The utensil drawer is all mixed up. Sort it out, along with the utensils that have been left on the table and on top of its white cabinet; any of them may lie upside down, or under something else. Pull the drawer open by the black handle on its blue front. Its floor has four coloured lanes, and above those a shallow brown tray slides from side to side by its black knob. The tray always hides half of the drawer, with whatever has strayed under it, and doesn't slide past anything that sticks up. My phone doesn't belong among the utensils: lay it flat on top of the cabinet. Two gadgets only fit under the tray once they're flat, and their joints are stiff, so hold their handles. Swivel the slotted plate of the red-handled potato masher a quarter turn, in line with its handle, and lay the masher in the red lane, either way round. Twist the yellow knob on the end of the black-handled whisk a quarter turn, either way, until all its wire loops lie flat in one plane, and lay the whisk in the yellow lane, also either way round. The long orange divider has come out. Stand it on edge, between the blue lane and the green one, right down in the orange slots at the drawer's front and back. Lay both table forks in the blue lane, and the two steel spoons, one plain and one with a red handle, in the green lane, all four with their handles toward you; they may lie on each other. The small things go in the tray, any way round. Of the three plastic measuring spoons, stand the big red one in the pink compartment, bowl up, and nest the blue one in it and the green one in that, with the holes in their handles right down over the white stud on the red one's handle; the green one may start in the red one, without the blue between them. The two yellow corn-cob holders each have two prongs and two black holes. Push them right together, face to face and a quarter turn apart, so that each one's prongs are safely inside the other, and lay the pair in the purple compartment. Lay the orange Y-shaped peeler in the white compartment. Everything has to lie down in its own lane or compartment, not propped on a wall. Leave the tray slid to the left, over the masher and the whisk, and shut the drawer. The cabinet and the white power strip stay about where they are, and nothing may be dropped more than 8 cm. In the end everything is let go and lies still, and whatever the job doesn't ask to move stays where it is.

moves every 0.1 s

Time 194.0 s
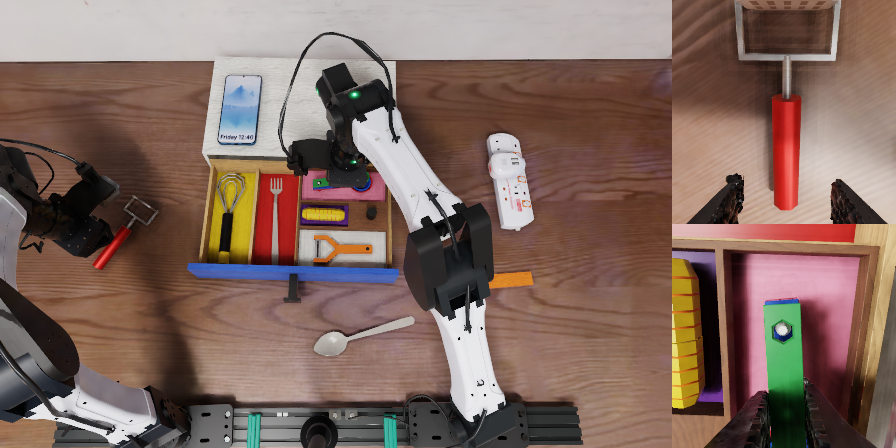C572 R501700338483598499495500600015 L394700312510598515583500445041

hold
R499500500500500501490
hold
hold
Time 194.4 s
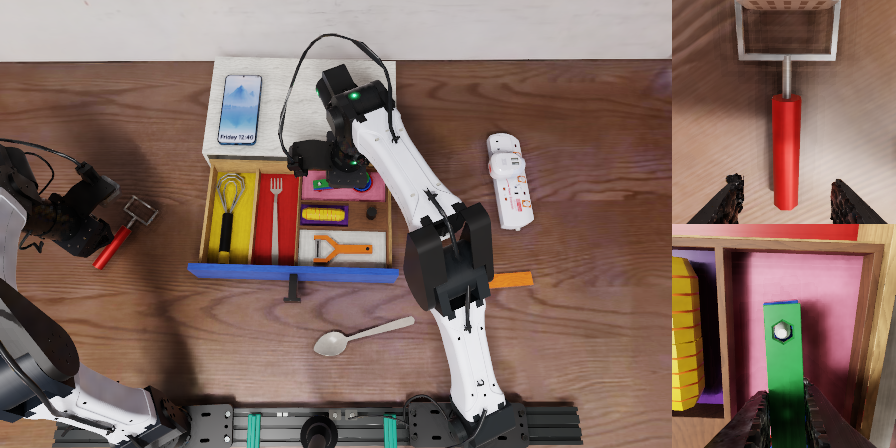C572 R501700338483598499495500600015 L394700312510598515583500445041

hold
hold
hold
R499498500
R499498500
R499498500
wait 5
R500497501501500501514 L502514494497500499500
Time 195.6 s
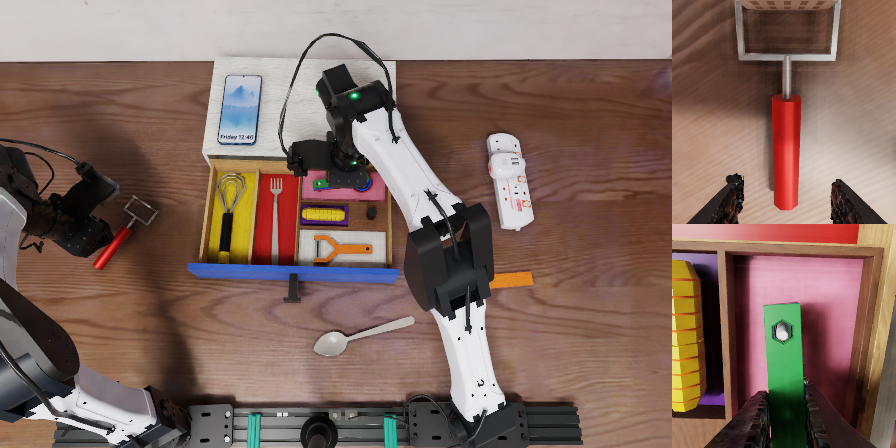C572 R501700338482598499495500600016 L394700311510598515583500445041

R499493502502500501509 L505528489495500498500
R498483504504500502506 L504539491495500498500
R498476506506500503500 L502541494497499499500
R500465502507500503500 L499533500500499500500
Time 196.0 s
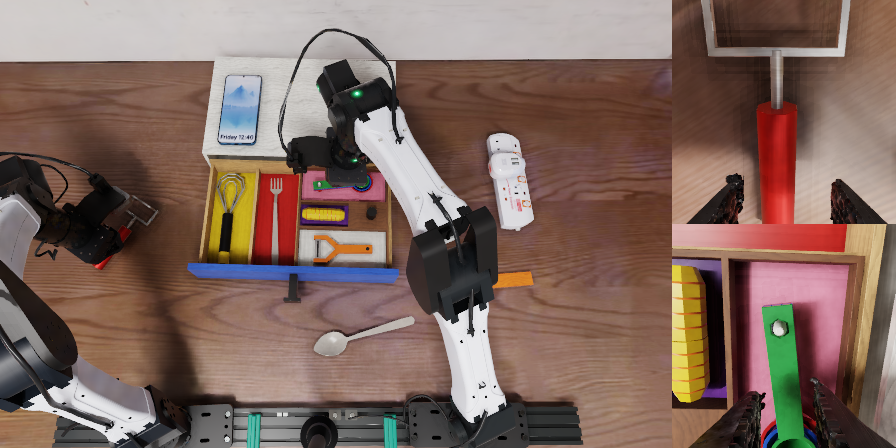C572 R500697338481598502495497600024 L395709310511599513583498445041

R501457498507500503500 L499525501501499501500
R502459497507500503500 L498517501
R502467499507500504500 L499513500500499501500
R500485502504500503500 L500509499
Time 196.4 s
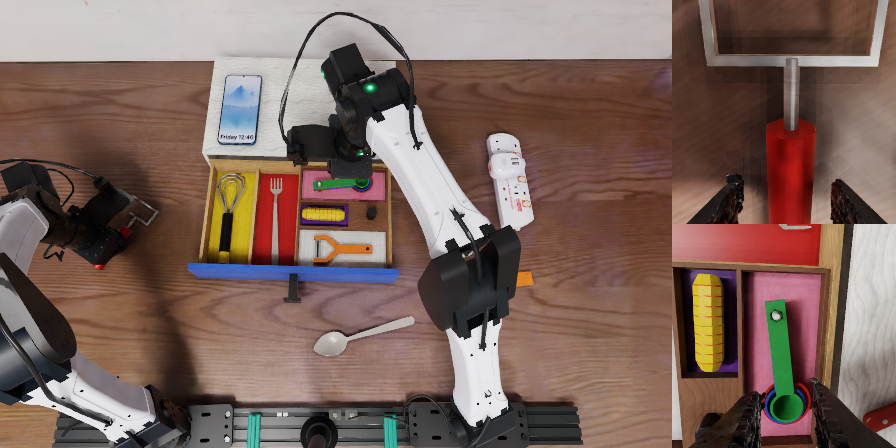C572 R501683337477597510495489599024 L394714312509598515583501445041

R499501503502500501500 L501507497
R499511502 L501506496
R501512501 L501505497
R502509501 L501505497
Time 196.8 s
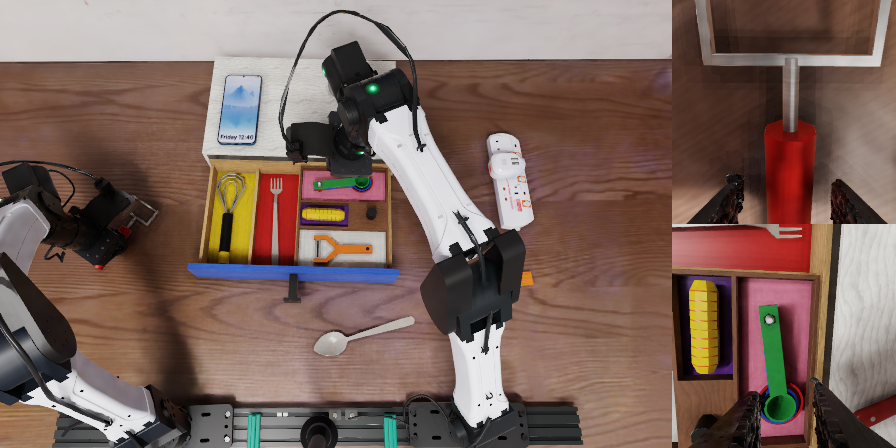C572 R500681338475596513495485599024 L394715312509598515583501445041

R502509501 L500504497
R501509501 L500503498
R501509501 L500502499
R501509501
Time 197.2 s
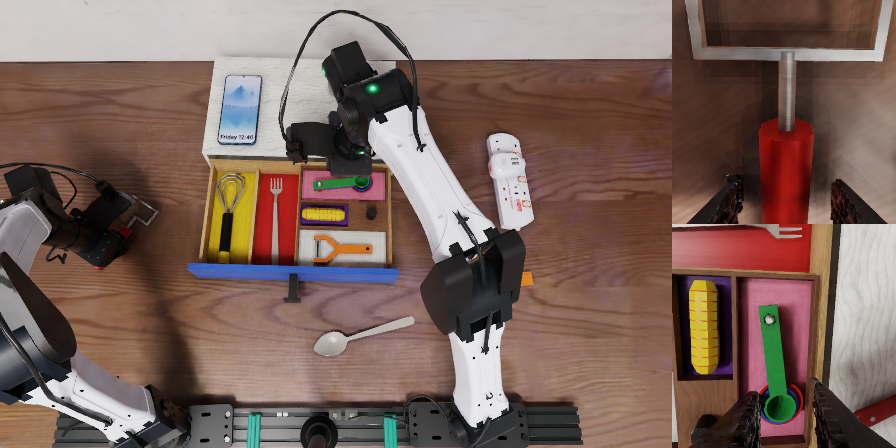C572 R500681338474596513495485599024 L394716311509599515584500445041

R501508500
R501508500
R501508500
R501507501
R501507500
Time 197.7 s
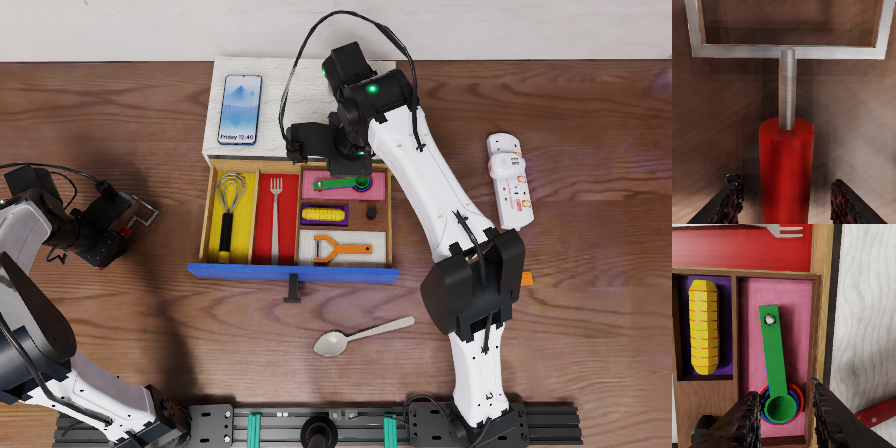C572 R500681338475596513495486599024 L394716311509599514584501446041

R501507500
R501505500
R501503501
hold
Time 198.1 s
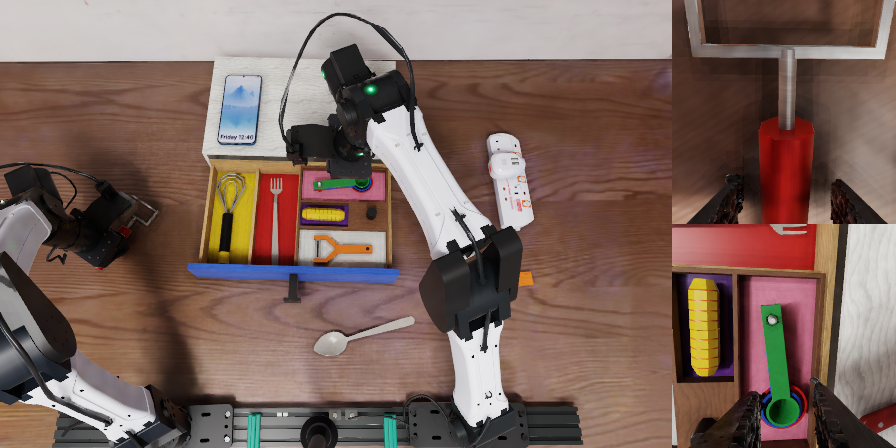C572 R500683338475596511495487599024 L394716311509599514584501446041

hold
hold
hold
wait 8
R505474484501494512500 L500499501500500500460
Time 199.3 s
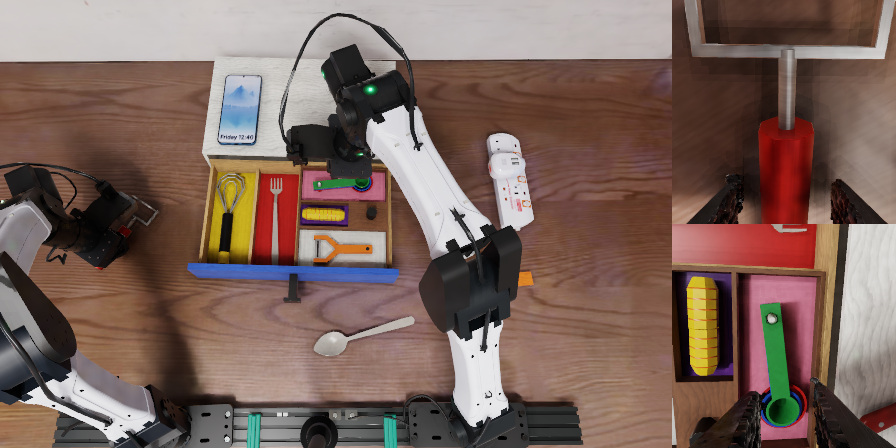C572 R500683338475596511495487599024 L394716311509599514584501446030

R511449467502488524500 L499498501500500500460
R516434455504481535500 L498492503502500501482
R514422456510477543500 L497485506504500502481
R507435449507475543500 L495477510506501503481
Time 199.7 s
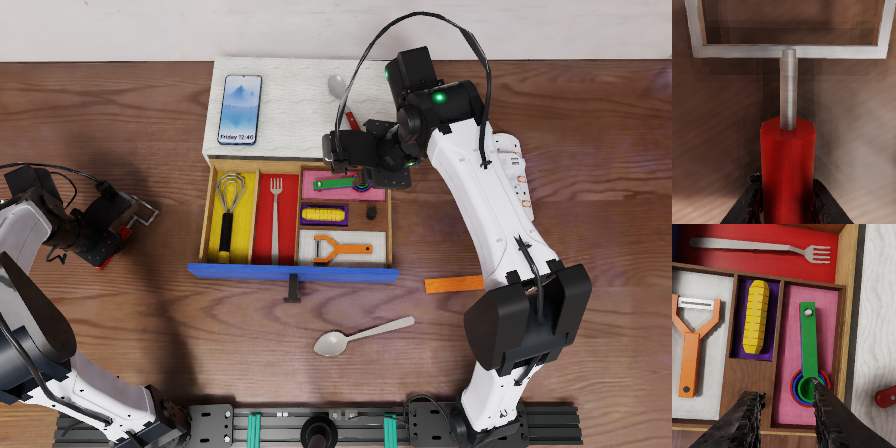C572 R509669327448585507487484598024 L394716311509599514584501446020

R502454442501473541500 L494468514508501504490
R496471443494478534500 L504453510510505503490
R492477451493483528500 L514438508512508501490
R489480468498489521500 L535433505519517499490
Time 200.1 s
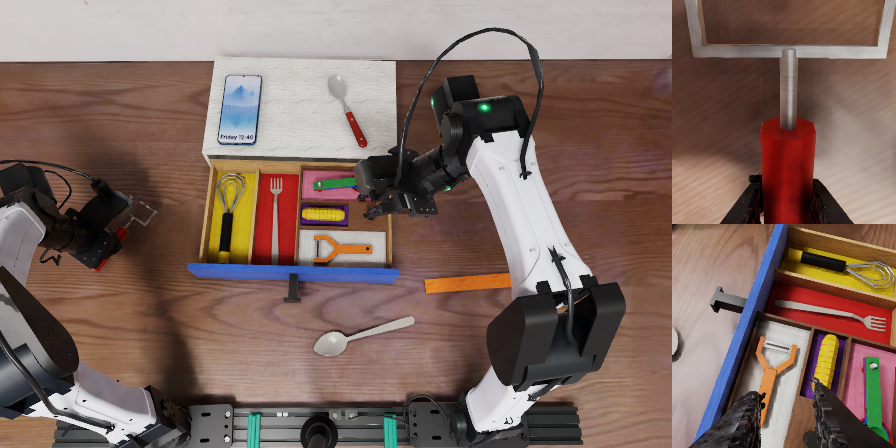C572 R511665311427567485473492596024 L396708309509598516583502444020

R489483483503494516500 L555437505524526496490
R492485491505497511500 L574450506531535495490
R495485493504499508500 L581461510537541494490
R497484494504499506500 L585469512539544493490
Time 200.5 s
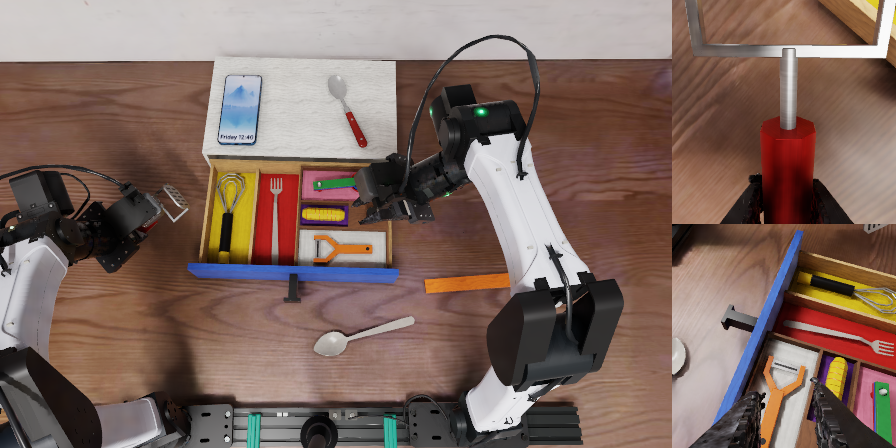C572 R509665309424562482470490595024 L416696312520589542561522424020

R497485494503500505500 L587472510538545492490
R498485494503500505500 L588474509537545492490
R498485494503500505500 L588475507537545492490
R498488495503500504500 L587471507538546492490
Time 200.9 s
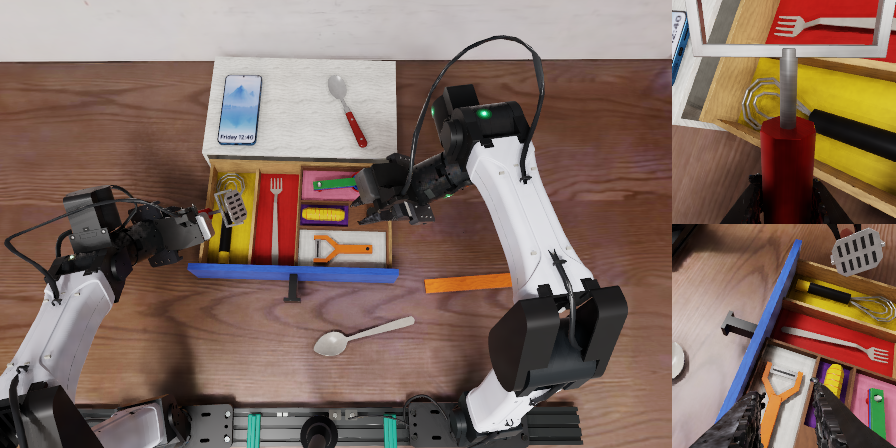C572 R509663308422561483470487595024 L438693317543570558530549418020

R499493497502500503500 L586467505538546493490
R500498499 L586463506540546493490
L585465505540546494490
L582464503541545495490
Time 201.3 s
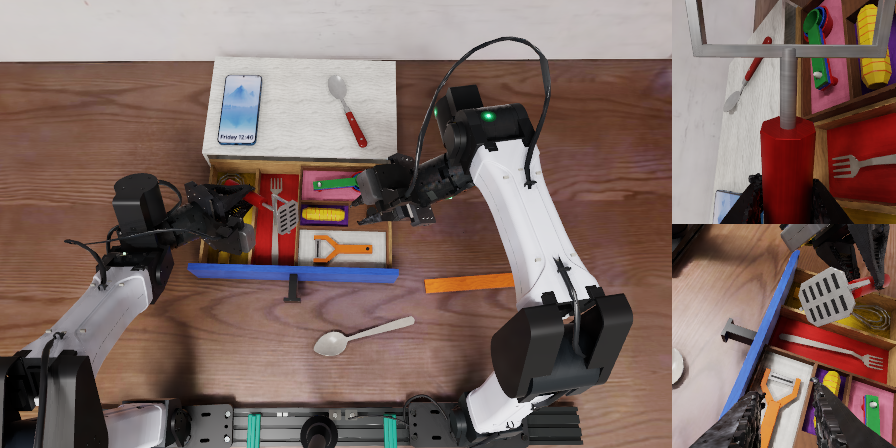C572 R508660307421559484470485594024 L465683324572539557500583444020

L580459504544545496490
L570450506545539496490
L559447505544534496490
L540458500532525498490
